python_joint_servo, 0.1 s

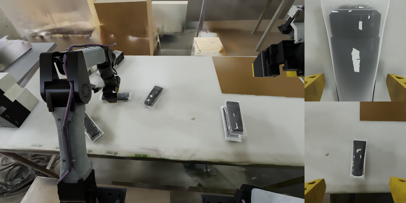R joints -13 77 98 -82 -7 -11, 277 -275 309, 49 1 -87, 0 -100 -1, 72. L joints 3 134 108 -65 1 -93, 445 255 18, -1 -1 -100, 99 11 -1, 72. Camera -22 3 551, 63 8 -77, 7 -100 -5
right.servo_j([-0.233, 1.337, 1.704, -1.437, -0.123, -0.200])
right.gripper.move(0.072)
left.servo_j([0.060, 2.332, 1.882, -1.134, 0.009, -1.616])
left.gripper.move(0.072)

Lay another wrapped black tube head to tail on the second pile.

left.servo_j([0.062, 2.329, 1.859, -1.107, 0.009, -1.606])
left.gripper.move(0.066)
